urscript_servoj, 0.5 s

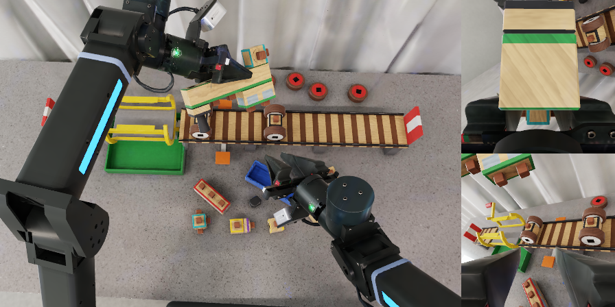R joints 20 85 25 36 -13 -152, 353 -82 235, 76 51 -41, 27 -82 -51, 40. L joints -14 135 131 -61 56 1, 476 -15 331, 3 -87 -50, 48 45 -75, 31. Camera 150 3 845, 33 1 -94, -1 -100 -1
servoj([0.3450, 1.4884, 0.4391, 0.6239, -0.2239, -2.6509]) # right
rq_move(135) # right
servoj([-0.2427, 2.3580, 2.2901, -1.0630, 0.9799, 0.0181]) # left
rq_move(160) # left

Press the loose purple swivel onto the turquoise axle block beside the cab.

servoj([0.2624, 1.4980, 0.5599, 0.2277, -0.2611, -2.6664]) # right
rq_move(131) # right
servoj([-0.2040, 2.2910, 2.1747, -1.0655, 1.0184, 0.4922]) # left
rq_move(255) # left
